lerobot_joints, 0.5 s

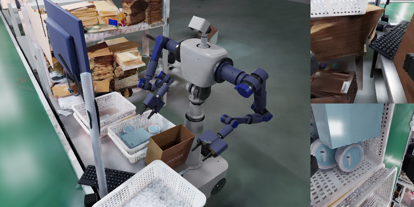R joints -62 96 31 -113 -19 106 -41, 438 -40 236, 73 3 -68, 68 4 73, 82. L joints 118 93 -77 -130 21 34 -13, 374 421 227, 94 -2 -35, -2 -100 0, 82. Camera 1080 1033 1188, -46 -68 -56, -83 56 0
{"right_j1.pos": -62.3, "right_j2.pos": 96.2, "right_j3.pos": 30.6, "right_j4.pos": -113.3, "right_j5.pos": -19.1, "right_j6.pos": 105.9, "right_j7.pos": -40.8, "right_grip.pos": 100, "left_j1.pos": 118.1, "left_j2.pos": 92.8, "left_j3.pos": -76.9, "left_j4.pos": -130.1, "left_j5.pos": 21.0, "left_j6.pos": 34.2, "left_j7.pos": -13.0, "left_grip.pos": 100}

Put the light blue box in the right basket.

{"right_j1.pos": -64.3, "right_j2.pos": 101.3, "right_j3.pos": 25.0, "right_j4.pos": -105.6, "right_j5.pos": -24.7, "right_j6.pos": 102.2, "right_j7.pos": -36.3, "right_grip.pos": 100, "left_j1.pos": 118.1, "left_j2.pos": 93.1, "left_j3.pos": -76.6, "left_j4.pos": -130.3, "left_j5.pos": 21.3, "left_j6.pos": 34.2, "left_j7.pos": -13.0, "left_grip.pos": 100}
